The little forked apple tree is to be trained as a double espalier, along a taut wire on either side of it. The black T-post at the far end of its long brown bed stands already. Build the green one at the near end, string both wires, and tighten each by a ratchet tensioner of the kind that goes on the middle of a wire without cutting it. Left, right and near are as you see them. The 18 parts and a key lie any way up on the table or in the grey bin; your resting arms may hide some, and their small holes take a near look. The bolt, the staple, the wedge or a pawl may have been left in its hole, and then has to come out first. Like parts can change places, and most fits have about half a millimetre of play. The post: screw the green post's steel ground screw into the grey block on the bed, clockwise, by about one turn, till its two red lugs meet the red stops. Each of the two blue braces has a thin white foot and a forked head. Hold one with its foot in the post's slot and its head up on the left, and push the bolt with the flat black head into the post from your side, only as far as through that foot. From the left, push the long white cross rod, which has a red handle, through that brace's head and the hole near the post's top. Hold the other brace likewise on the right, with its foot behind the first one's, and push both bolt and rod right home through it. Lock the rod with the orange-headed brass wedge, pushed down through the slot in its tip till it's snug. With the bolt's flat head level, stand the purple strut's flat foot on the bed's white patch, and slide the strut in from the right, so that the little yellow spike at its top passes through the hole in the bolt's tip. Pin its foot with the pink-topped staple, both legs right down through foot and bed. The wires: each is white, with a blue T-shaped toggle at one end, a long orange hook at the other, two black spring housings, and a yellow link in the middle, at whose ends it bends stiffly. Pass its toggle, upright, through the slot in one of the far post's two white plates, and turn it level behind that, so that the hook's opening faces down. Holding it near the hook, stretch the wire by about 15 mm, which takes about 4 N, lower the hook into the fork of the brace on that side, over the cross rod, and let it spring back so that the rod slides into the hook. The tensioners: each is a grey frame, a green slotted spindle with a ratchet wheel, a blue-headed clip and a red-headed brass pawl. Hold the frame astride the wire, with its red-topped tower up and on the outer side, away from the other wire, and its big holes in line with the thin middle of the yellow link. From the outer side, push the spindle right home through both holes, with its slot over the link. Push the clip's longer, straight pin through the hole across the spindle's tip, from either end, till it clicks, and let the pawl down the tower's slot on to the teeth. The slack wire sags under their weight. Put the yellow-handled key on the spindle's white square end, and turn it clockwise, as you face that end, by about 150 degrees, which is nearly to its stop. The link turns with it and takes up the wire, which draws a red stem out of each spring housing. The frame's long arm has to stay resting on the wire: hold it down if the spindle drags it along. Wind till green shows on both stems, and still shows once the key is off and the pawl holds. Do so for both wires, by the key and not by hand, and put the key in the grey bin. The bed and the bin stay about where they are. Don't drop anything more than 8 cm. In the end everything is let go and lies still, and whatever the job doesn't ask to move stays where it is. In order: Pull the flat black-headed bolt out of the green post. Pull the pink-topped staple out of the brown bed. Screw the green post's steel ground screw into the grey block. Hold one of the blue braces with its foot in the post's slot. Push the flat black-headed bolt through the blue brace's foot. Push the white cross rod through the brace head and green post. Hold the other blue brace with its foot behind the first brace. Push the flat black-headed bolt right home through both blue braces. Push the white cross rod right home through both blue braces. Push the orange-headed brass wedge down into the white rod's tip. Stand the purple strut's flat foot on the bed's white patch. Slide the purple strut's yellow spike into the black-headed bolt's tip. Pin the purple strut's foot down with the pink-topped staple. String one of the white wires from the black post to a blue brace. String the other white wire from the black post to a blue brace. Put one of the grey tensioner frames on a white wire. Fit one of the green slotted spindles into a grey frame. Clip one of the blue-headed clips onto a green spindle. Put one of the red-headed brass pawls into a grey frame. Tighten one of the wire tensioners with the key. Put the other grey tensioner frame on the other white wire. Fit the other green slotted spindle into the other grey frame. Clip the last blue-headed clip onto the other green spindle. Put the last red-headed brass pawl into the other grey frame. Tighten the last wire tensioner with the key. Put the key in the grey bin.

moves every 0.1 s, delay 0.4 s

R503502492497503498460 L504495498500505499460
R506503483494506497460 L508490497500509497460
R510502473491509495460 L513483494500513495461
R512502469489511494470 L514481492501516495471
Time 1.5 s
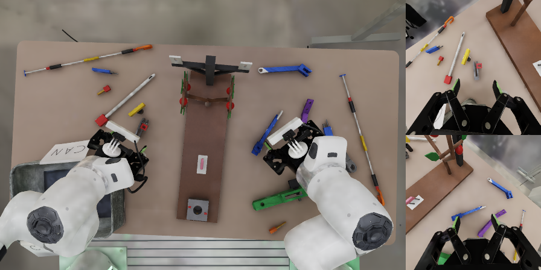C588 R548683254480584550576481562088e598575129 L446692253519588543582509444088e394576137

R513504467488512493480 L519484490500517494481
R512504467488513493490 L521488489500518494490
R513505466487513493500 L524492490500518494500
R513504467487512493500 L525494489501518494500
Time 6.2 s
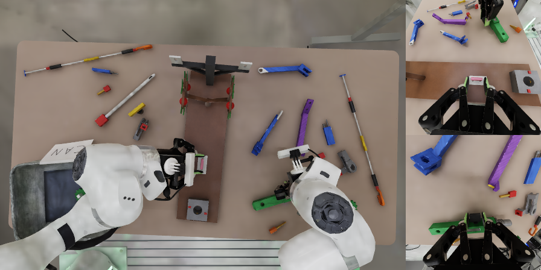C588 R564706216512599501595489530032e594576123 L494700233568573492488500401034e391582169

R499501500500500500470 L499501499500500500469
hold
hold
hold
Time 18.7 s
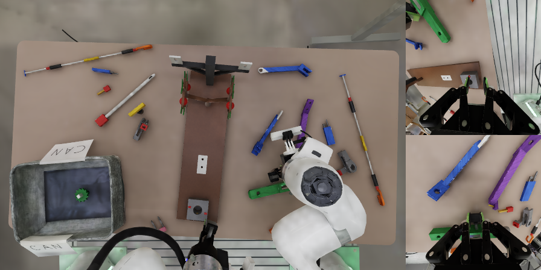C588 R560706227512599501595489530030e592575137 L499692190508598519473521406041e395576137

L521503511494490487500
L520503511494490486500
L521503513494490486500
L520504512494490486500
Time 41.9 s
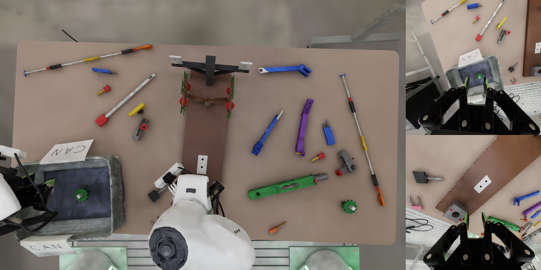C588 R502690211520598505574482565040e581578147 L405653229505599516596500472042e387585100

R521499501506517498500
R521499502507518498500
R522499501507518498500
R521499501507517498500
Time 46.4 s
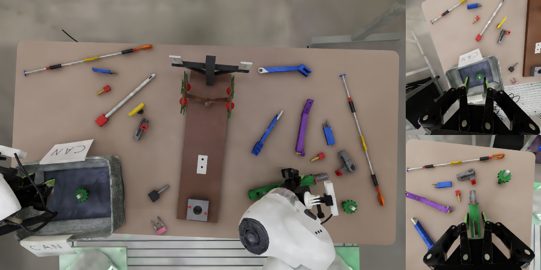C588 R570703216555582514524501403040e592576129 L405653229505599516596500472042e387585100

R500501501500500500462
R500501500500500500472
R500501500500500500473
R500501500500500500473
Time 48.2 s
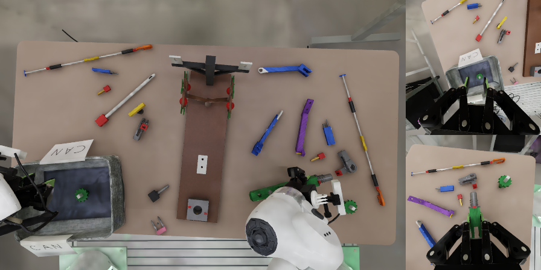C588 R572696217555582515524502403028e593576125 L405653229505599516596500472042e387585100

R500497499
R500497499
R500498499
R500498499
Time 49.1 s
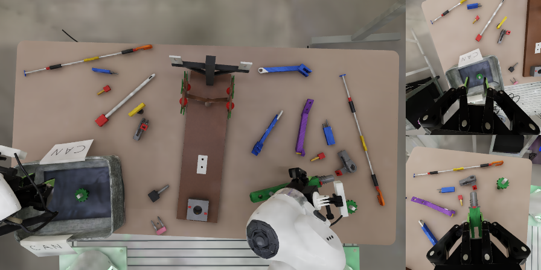C588 R572695217555582515524501403028e594576123 L405653229505599516596500472042e387585099

R493497497499500504490 L506497497500495500500
R486494494497500509490 L513495493499490499500
R479490490496500514490 L521491489499486499500
R477489488496500516490 L523489486499483499500
R473490487495500517490 L525489486499481499500
R472490487495500518490 L526490485499481499500
R471490489494500518490 L525490487499481499500
R471490489495499518490 L525490487499481499500
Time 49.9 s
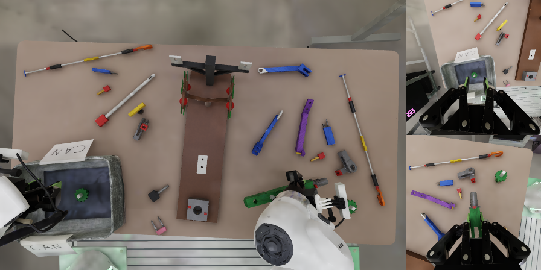C588 R563691213540591511524501403028e598577118 L412650226503599515600498492042e389586098

R470492490495500518490 L526490488498481499500
R469492491495500518490 L527491488498480499500
R469494492495500518490 L527492489499481499500
R468493493495500518490 L528492491499481499500
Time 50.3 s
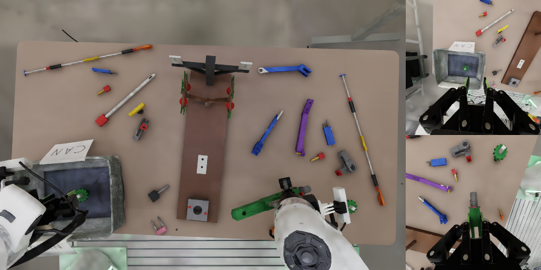C588 R551686209514599504524500403028e604578113 L423645220501599514598496521042e394587095

R468494493495500518490 L528493491499481499500
R469494494495500518490 L528493492499481499500
R468495495495501518490 L528494493498481499500
R468496495495501517490 L528494493498481498500
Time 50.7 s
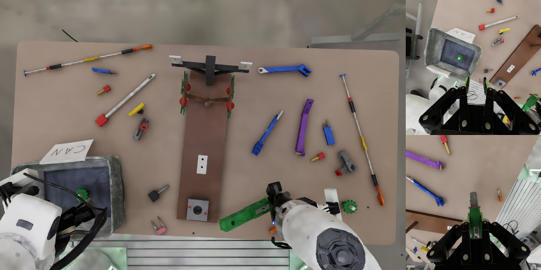C588 R537683205488599497524500403028e609578113 L434642215499599512588496548042e398588094

R467496496496500517490 L529494494499480498500
R467496496496500518490 L529494494499480499500
R467496496495501518490 L530495493499481500500
R468496496495501518490 L530494495498481499500
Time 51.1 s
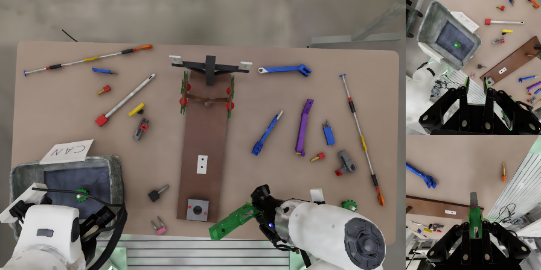C588 R524680203462592491523500403028e612578116 L446640211498600509571495571042e403588095

R467496497495500518490 L529494494498481498500
R467495497495500518490 L529494494498481498500
R467497498495501518490 L529495494499481499500
R467498497495501517490 L530495494499481500500
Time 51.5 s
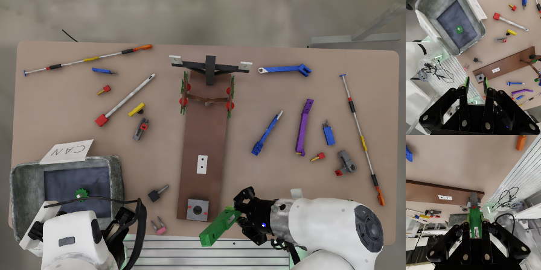C588 R508677200437576484524500403028e613577124 L460637207497600506544496590042e409587098

R470504496496501515490 L530495494499481499500
R474508499497501512490 L530495494499481499500
R486512500498501506490 L528496495498481499500
R496512502 L526497495499483499500
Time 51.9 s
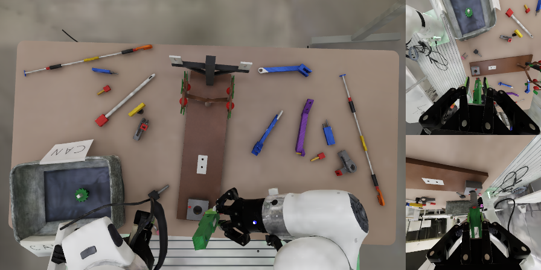C588 R495675198420556480524500403028e609576133 L473635204498600503517497599042e414587101

R502508502 L518497497499489499500
R501504501 L513500497499491499500
R501503501 L512501498499491500500
R501502501 L513502498500493500500
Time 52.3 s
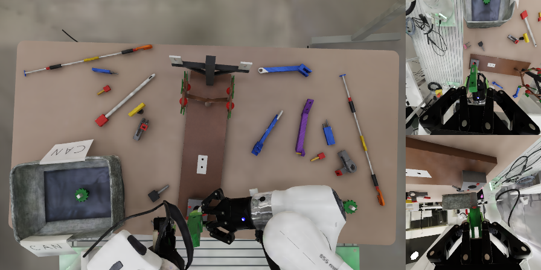C588 R489679197415549479524500403028e603575138 L484634201499600501492499600042e418587103

R501502502 L511501498500494500500
R501502502 L508501498500495499500
R501502501 L503500501
L501503501
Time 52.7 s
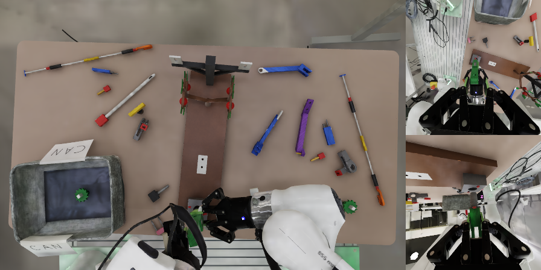C588 R490679197415549479524500403028e603575138 L488634200499600500482500598042e420587105

L501506500
L502509500
L501508501
L500504501
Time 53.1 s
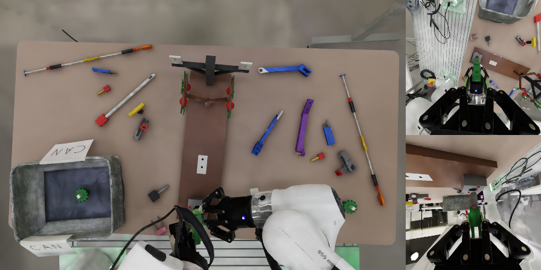C588 R490679198415549479523499403028e603575138 L490634200500600500478500597042e421587105

L500501500
hold
hold
hold
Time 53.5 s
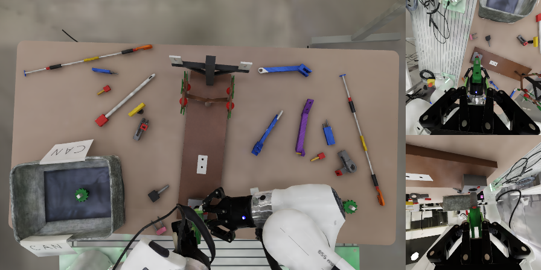C588 R490680198415549479523499403028e603575138 L491637200500600500478500597042e421587105

hold
R499503500
R498505499501499499490
R498507500
R499507501
R500507501
R500507500
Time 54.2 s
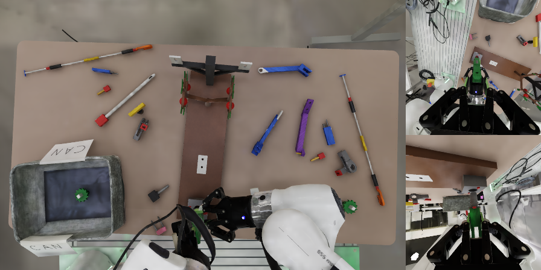C588 R490681197416550479524500403028e602575139 L491637200500600500477500597042e421587104

R500507500
R500508500
R499507500
R499506500
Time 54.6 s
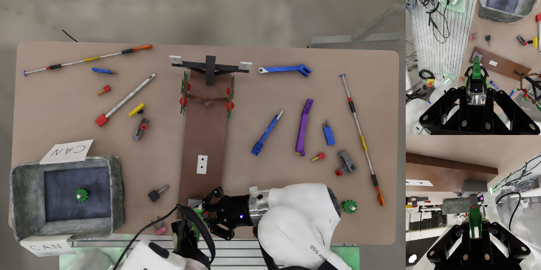C588 R490684198416551479524500403028e599575140 L491637200500600500477500597042e421587104

R499505501
R499506501
R500506501
R500504500
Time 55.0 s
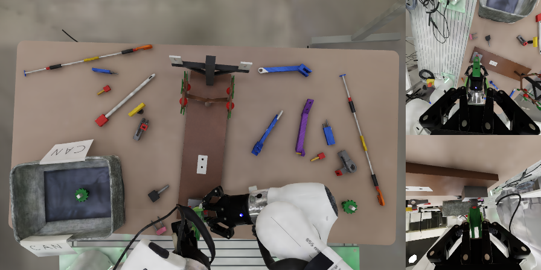C588 R490687197416551479524500403028e597576142 L491637200500600500477500597042e421587104

hold
hold
hold
L499507500
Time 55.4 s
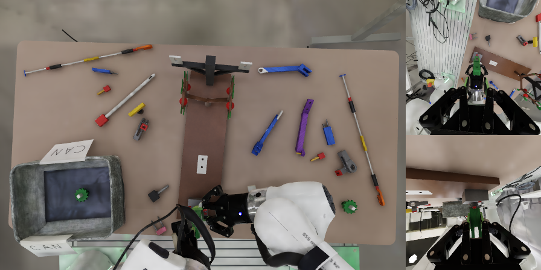C588 R489689198416550479524500403028e596576143 L491637200500600500477500597042e421587104

L499515500
L499522500
L500520501
L500516501
L500508500
L501507500
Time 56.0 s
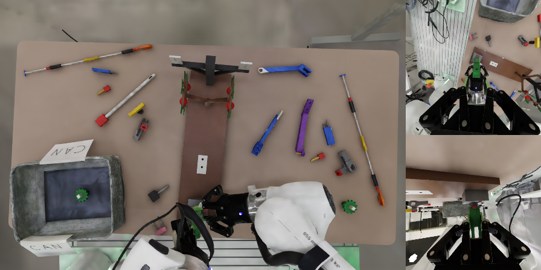C588 R489689198416550479524500403028e596576143 L490643200500600500477500597042e421588103

L501507500
L501510500
L500509500
L500506500
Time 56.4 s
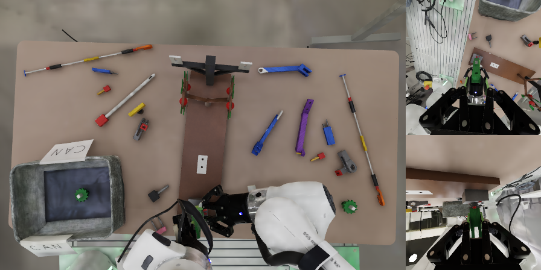C588 R489689198416550479524500403028e596576143 L490647200500600500477500597042e421588102

L501506500
L502507500
L501505500
L500502500500500499460
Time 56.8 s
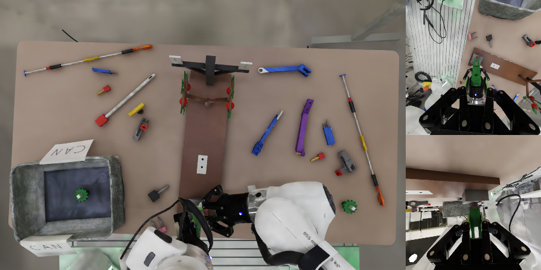C588 R489689198416550479524500403028e596576143 L490650200500600500477500597042e421589102

L500500500500500499460
L500500500500500500461
L501500500500500500470
L500500501500500501473
